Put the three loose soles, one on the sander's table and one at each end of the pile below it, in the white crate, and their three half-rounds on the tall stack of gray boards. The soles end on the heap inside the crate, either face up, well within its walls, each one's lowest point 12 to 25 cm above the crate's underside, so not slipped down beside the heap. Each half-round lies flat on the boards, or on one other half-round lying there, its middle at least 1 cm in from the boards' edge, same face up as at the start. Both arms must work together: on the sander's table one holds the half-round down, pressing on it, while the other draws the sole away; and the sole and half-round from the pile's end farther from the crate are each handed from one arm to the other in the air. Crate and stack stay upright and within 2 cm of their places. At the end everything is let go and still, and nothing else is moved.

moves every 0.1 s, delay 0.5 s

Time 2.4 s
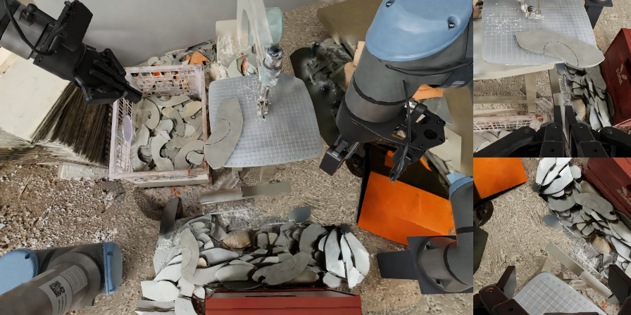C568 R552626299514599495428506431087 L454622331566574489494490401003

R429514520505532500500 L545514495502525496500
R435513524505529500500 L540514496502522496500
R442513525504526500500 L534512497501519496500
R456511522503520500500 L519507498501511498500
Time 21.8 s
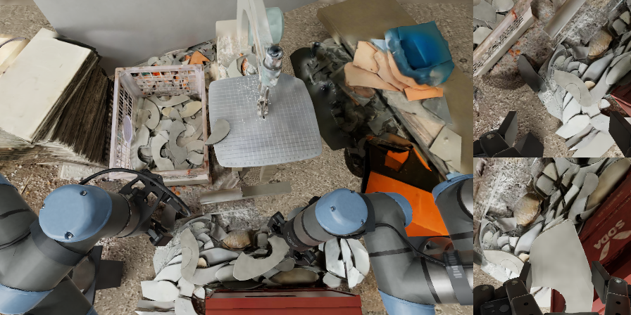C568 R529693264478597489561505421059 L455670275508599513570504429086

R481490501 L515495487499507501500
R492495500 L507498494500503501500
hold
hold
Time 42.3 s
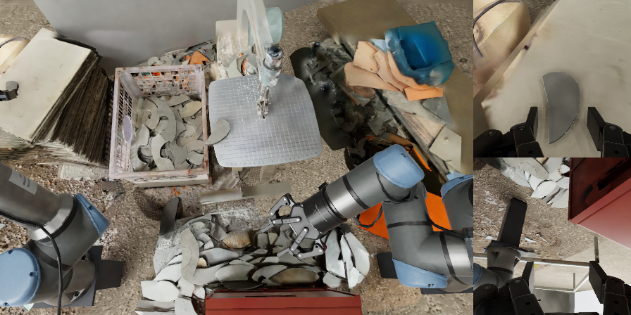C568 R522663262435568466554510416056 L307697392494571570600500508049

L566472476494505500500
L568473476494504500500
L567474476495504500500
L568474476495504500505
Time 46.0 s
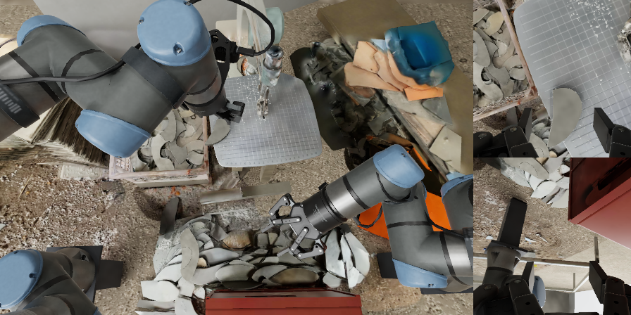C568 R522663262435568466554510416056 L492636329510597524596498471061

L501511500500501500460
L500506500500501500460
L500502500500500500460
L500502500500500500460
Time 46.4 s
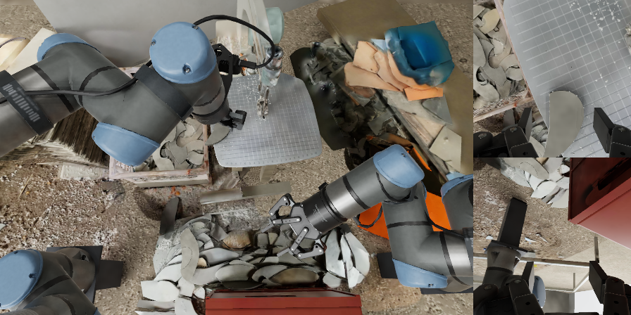C568 R522663262435568466554510416056 L493645329510597524596497471061

L499490500500500500461
L498479500500500500461
L496469500500500500461
L495469500
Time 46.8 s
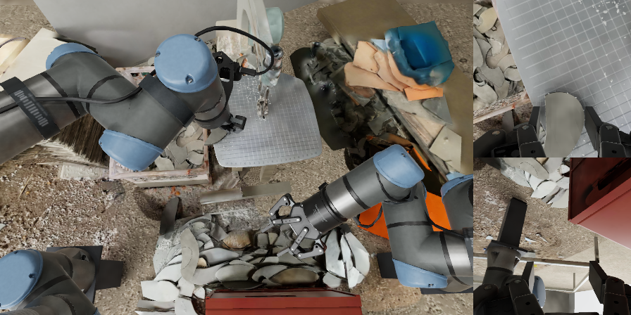C568 R522663262435568466554510416056 L494648329510597524595497470042

L496480500
L498491500
hold
hold
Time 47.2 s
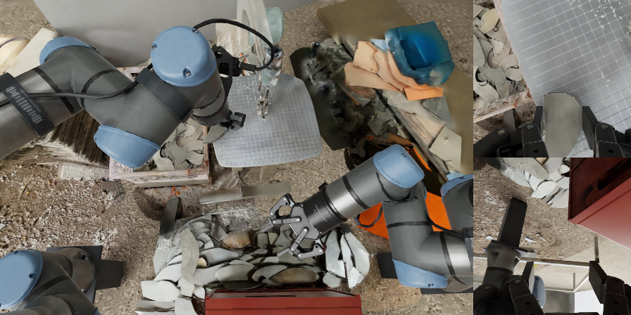C568 R522663262435568466554510416056 L493644329510597524595497470039

hold
hold
L488500503500499500490
L477499506500498500490
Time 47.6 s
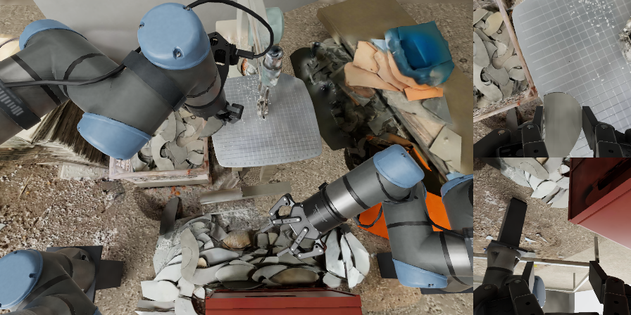C568 R522663262435568466554510416056 L492637329510597524595497470039

L458498512500496500490
L449497514500495500490
L437499519500493500490
L434501521500493500490
L431506525500493500490
L431508527500493500490
L433513530500493500490
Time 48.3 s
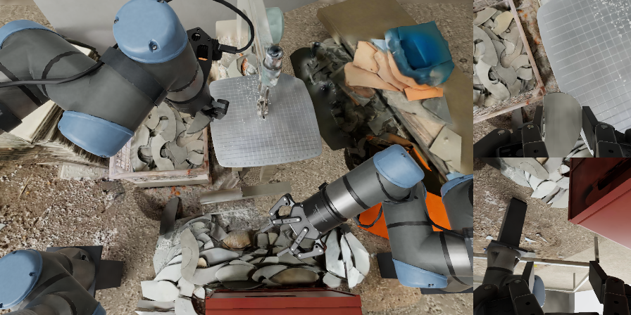C568 R522663262435568466554510416056 L482637332509597524596497473039

L434516531500493500490
L437521532500493500490
L438522533500493500490
L439525535500493500490
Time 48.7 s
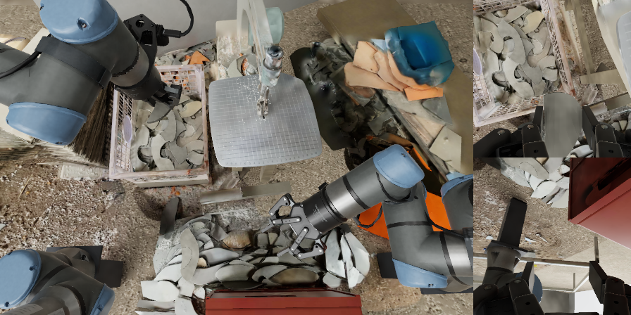C568 R522663262435568466554510416056 L457638340507597525598497482039

L439526536500493500490
L439527535500493500490
L440527535500493500490
L440527535500493500490
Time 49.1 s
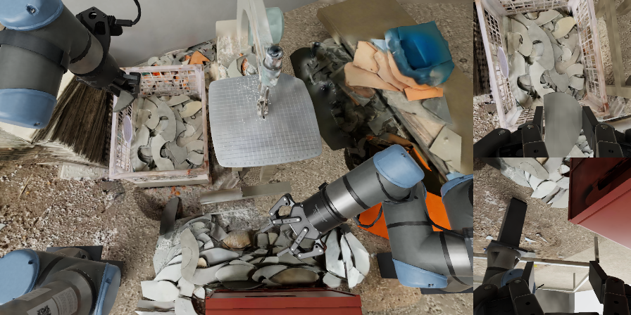C568 R522663262435568466554510416056 L433644352505597525600497491039

L440527535500493500490
L440527535500493500490
L439527536500493500490
L439526536500493500490
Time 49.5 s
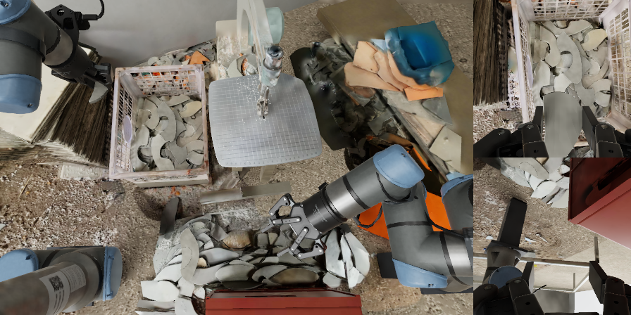C568 R522663262435568466554510416056 L411653365503597526600497500039

L439526536500493500490
L440526536500493500490
L440527536500493500490
L439527536499493500490
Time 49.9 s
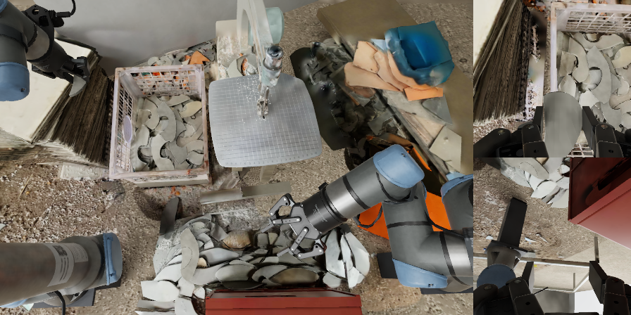C568 R522663262435568466554510416056 L389663378500597526600497509039

L439527535500494500490
L441530534500494500490
L444534532500494500490
L455538525500493500490
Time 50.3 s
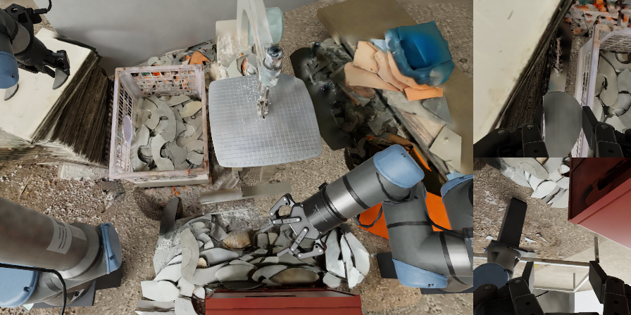C568 R522663262435568466554510416056 L367672391498596526598497518039

L465540517500493500490
L480535509500495500490
L487528505499497500490
L494520502
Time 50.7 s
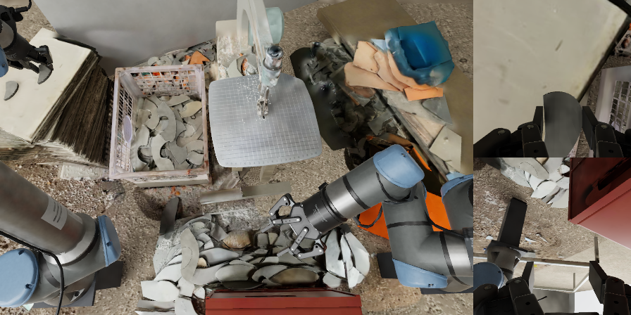C568 R522663262435568466554510416056 L345682404496597526597497526039

L496517501
L499510501
L500506500
L500502500
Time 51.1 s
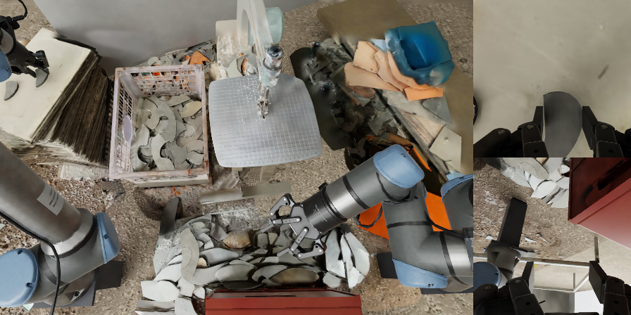C568 R522663262435568466554510416056 L334695410494597525594497533039

L500502500
hold
hold
hold
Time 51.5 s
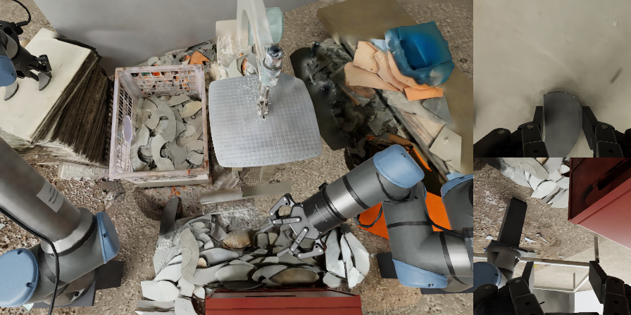C568 R522663262435568466554510416056 L332700410494597525594498533039

L500501500500500500517
L500499500500500500517
L500499500500500500517
L500499500500500500513
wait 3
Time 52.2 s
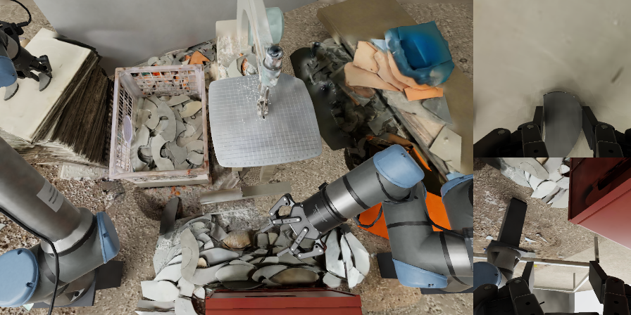C568 R522663262435568466554510416056 L332701410494597525594498533041

L501487499
L501475498
L510466484
L519468471499500500500
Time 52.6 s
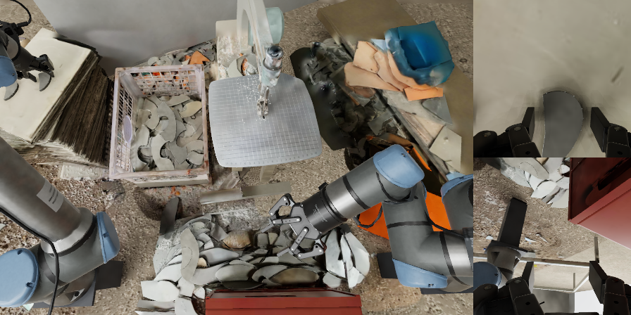C568 R522663262435568466554510416056 L332701410494597525594497533056

L532482452498501500500
L538496444497501499500
L542505437497501499507
L541504437497501499507
L542504436497501500508
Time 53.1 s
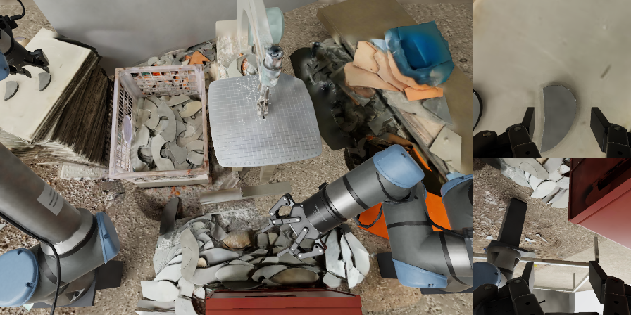C568 R522663262435568466554510416056 L334692407494597525594498533056

L542505437497501499500
L542505437497501499500
L542505437497501499500
L543505438497501500505
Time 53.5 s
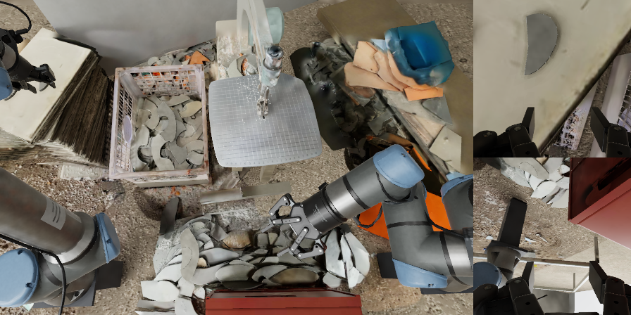C568 R522663262435568466554510416056 L347690387495598522595498533059

L544505438496501500505
L546506440496501499508
L548506441497501499500
L551508445497501499505
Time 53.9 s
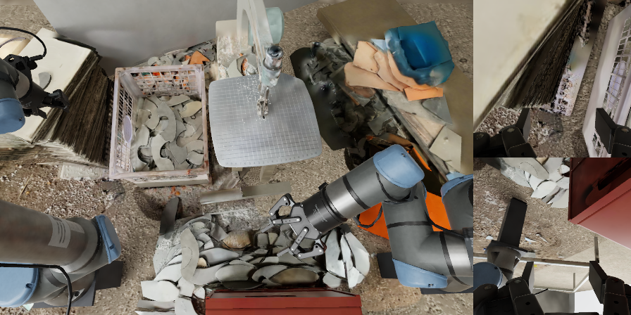C568 R522663262435568466554510416056 L362691363496598518595498531064

L553508446497502499500
L555508448496502499500
L556508450497501499500
L559509453497501500505
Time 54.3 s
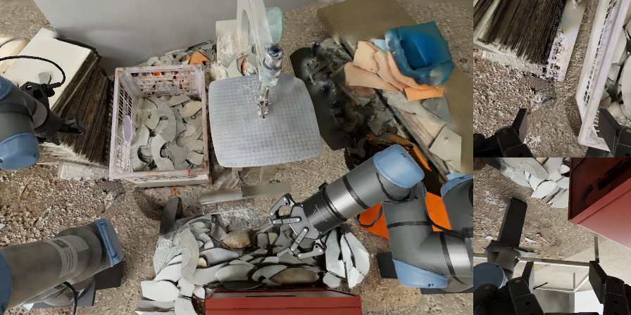C568 R522663262435568466554510416056 L378693341497599514595499530070

L561510455497501500505
L562510457496501499507
L562510458496501499500
L563512458496501499505
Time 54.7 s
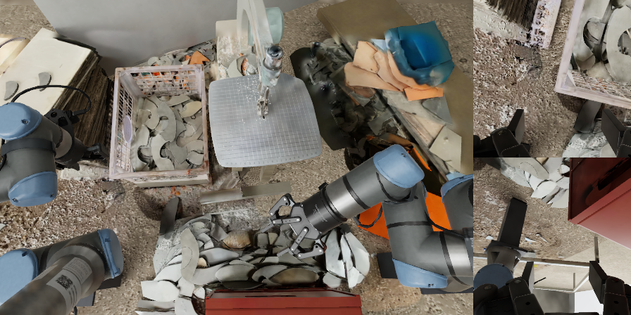C568 R522663262435568466554510416056 L398695321498599510596499528074

L563514459497501500500
L559523461497501499506
L556531462496501499500
L547546466497501499500
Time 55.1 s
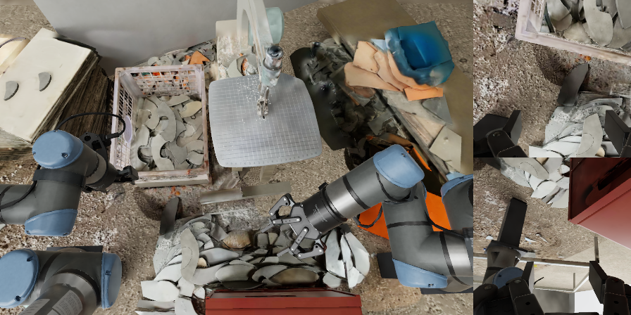C568 R522663262435568466554510416056 L420698305499600506596500528080

L541555469
L527566476
L519570480
L509574486
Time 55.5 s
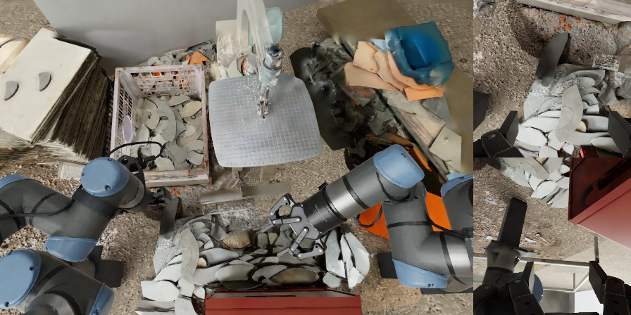C568 R522663262435568466554510416056 L442705291500600503596500526085

L505575488
L501570490
L501565491
L501551493
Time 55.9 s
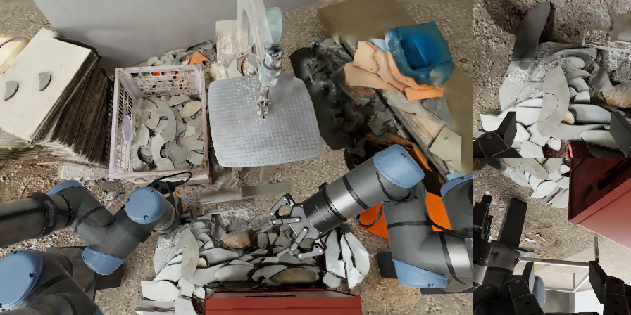C568 R522663262435568466554510416056 L456725281501600501597499526087

L501542494
L500521496
L500509498
hold
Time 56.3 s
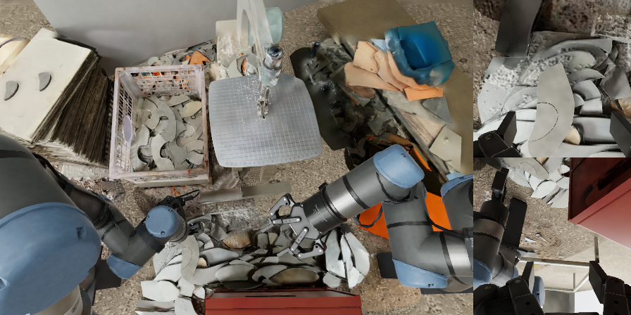C568 R522663262435568466554510416056 L459751277501600501597499526087

hold
hold
L498511498499501500496
L498523497
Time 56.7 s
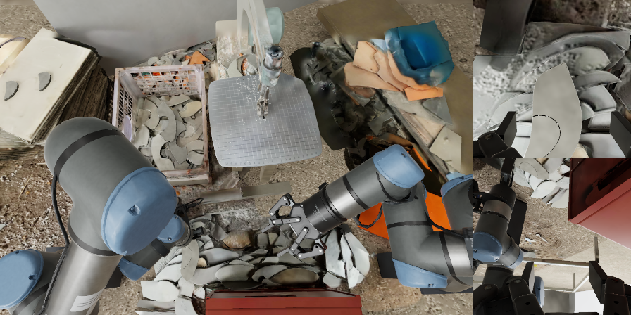C568 R522663262435568466554510416056 L459764275500600501597500526087

L497528497499501501493
L498525498
L498519498
L499518498
L499510499500500500460
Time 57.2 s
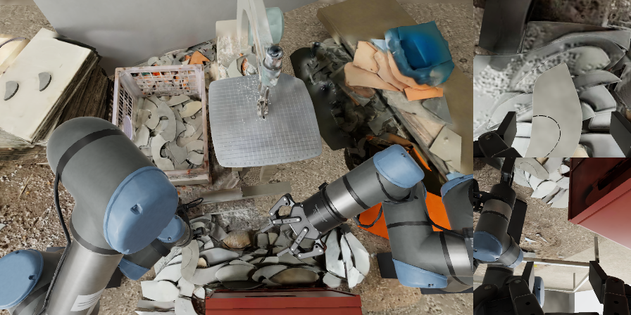C568 R522663262435568466554510416056 L459766275500600500597500525085

L499506500500500500460
L499501500500500500460
L499501499500500500460
L499495499500500500460
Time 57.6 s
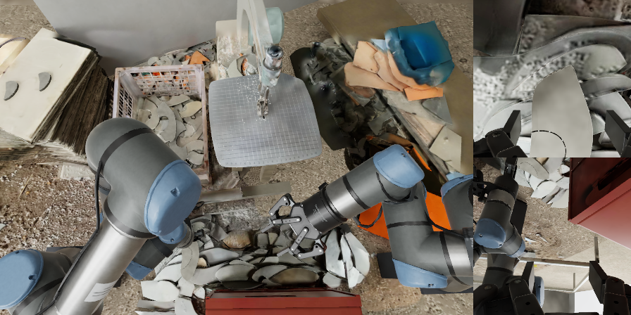C568 R522663262435568466554510416056 L459775275500600500597500525080

L499490499500500500460
L499483499499500500460
L500480499
L500477500
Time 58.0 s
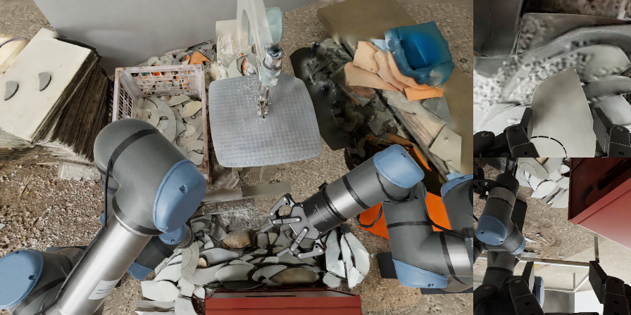C568 R522663262435568466554510416056 L459776275500600500597500525058

L500476500
L499484500
L499493499
hold
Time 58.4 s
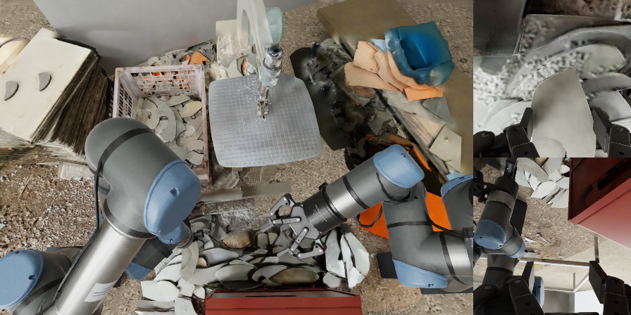C568 R522663262435568466554510416056 L458772274500600500597500525058

hold
hold
L497488500
L496475502
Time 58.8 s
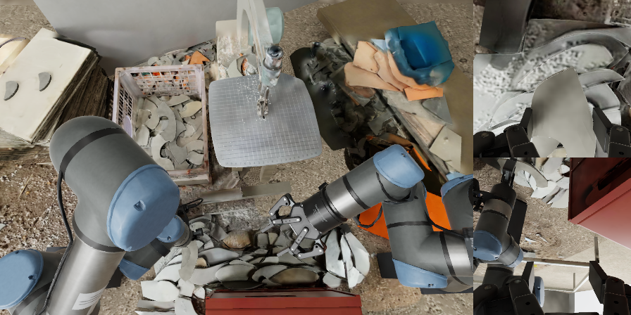C568 R522663262435568466554510416056 L459765275500600500597500525058

L494455504
L492445505
L490432506
L490427507
L489424511
L488426514
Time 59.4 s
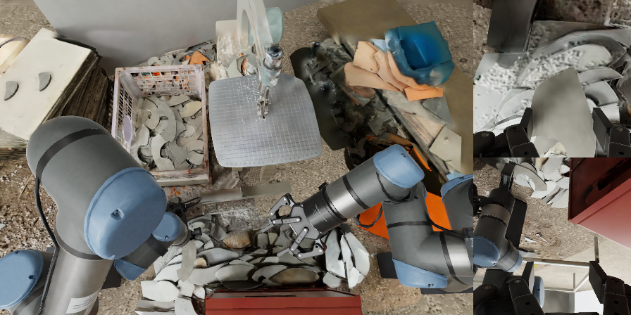C568 R522663262435568466554510416056 L457760275500600499597500525058

L486432528
L484438539
L482455556
L481467565
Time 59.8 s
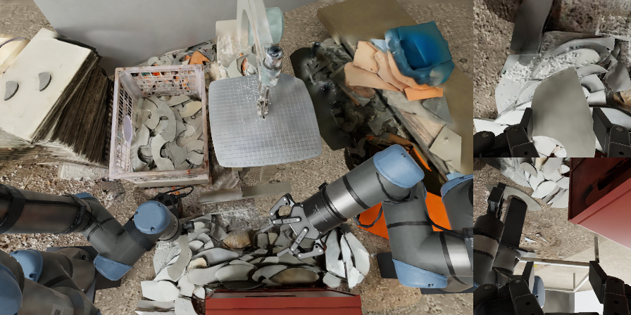C568 R522663262435568466554510416056 L454735277500600499597500525058

L481485572501499500490
L481493574
L482500575
L482499576
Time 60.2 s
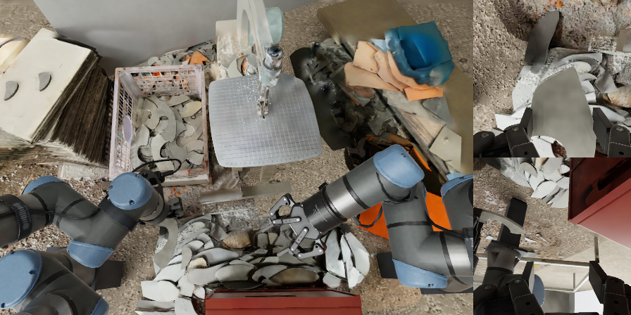C568 R522663262435568466554510416056 L449711287500600499597500525058

L482500575
L482500575
L482500574
L482500574
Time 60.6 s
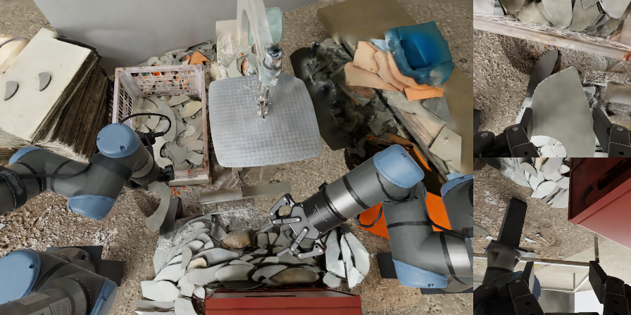C568 R522663262435568466554510416056 L442705313500600500597500525058

L482503574
L482506574
L484524565
L486541557
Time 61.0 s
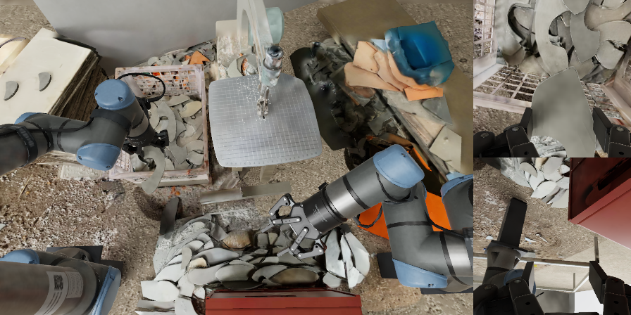C568 R522663262435568466554510416056 L436705341500600500597500525058

L492562535
L495570519
L498572503
L499568501
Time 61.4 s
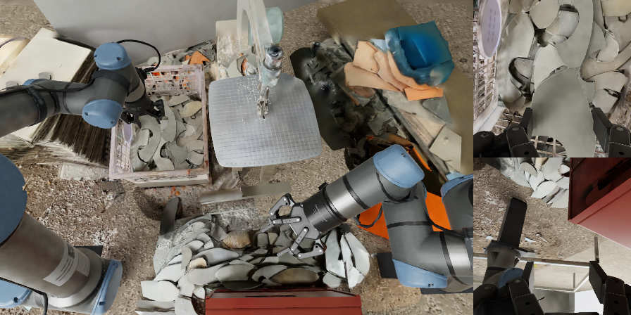C568 R522663262435568466554510416056 L430707368500600500597500525058

L500554499
L500544499
L500530499
L500524499
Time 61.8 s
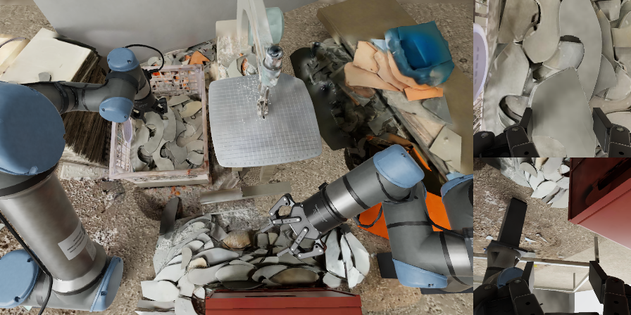C568 R522663262435568466554510416056 L427729380500600500597500525058

L500512500
L500505501
hold
hold
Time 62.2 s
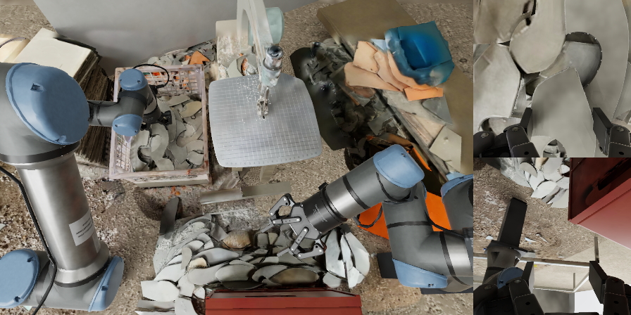C568 R522663262435568466554510416056 L427748380500600500597500525058

L500500500499499500520
L500499500499499500520
L500499500500500500520
L500500500500500500516
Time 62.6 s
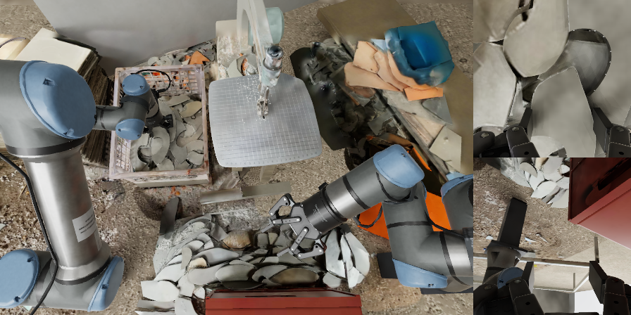C568 R522663262435568466554510416056 L427752380500600500597500525058

hold
hold
hold
hold
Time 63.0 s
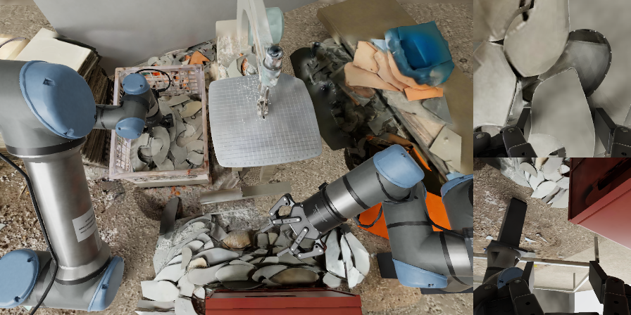C568 R522663262435568466554510416056 L427752380500600499597500526069

L500486500
L500474499
L500452498
L500443496
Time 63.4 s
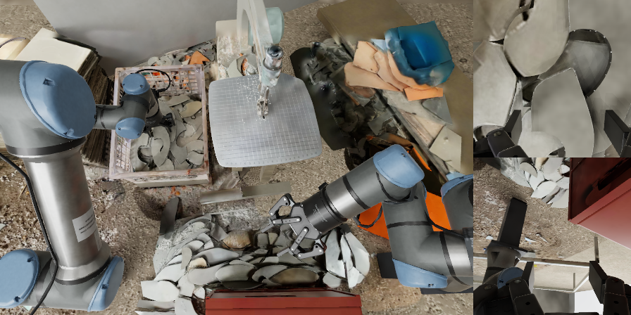C568 R522663262435568466554510416056 L427752380500600499596500526078

L500429494
L501426491
L506430475501501500500
L510439460
L514463440501503500500
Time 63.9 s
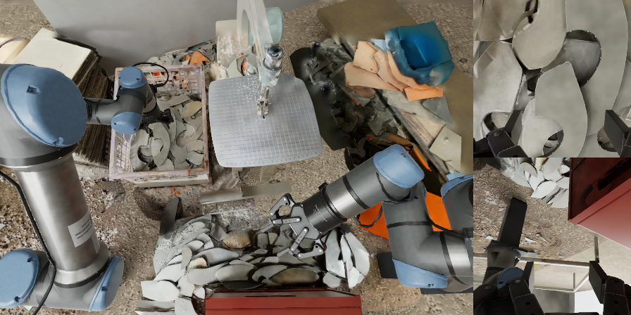C568 R522663262435568466554510416056 L427741380500600499596500526078

L516481431500503500500
L518496424500504500494
L518498425500503500494
L518500425500503500492
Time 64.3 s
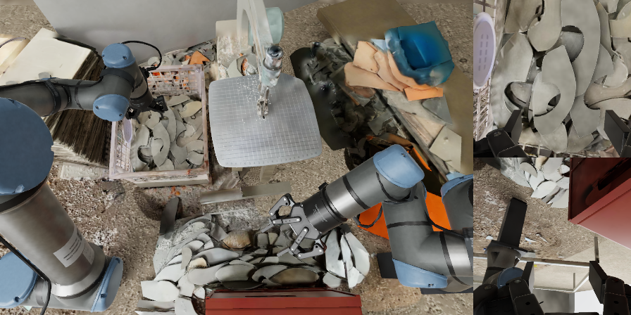C568 R522663262435568466554510416056 L428716374500600499597500526078

L518501425500503500500
L518501424501503500500
L518501424501504500500
L518501425500503500500
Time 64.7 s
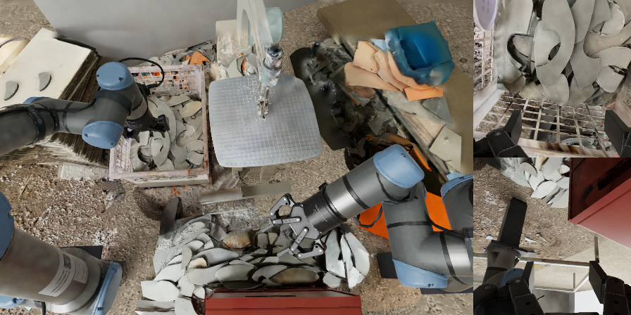C568 R522663262435568466554510416056 L434709348500600499598500522076

L518501425500503500500
L518505425500503500494
L518508424500504500494
L518521429500504500491
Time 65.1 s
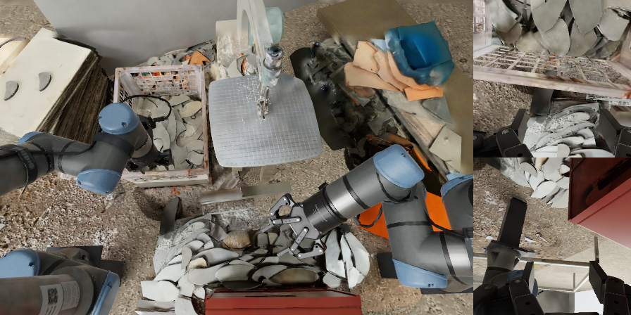C568 R522663262435568466554510416056 L440709321500600500598500518070

L518531433500504500500
L516550447
L514560457
L511572473
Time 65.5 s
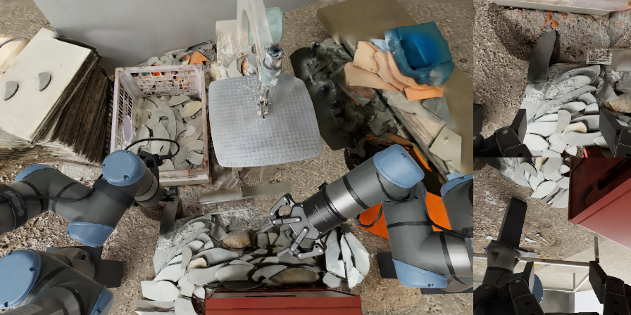C568 R522663262435568466554510416056 L447710293500600500599500514067

L509574482
L506573491
L505568493
L504554496
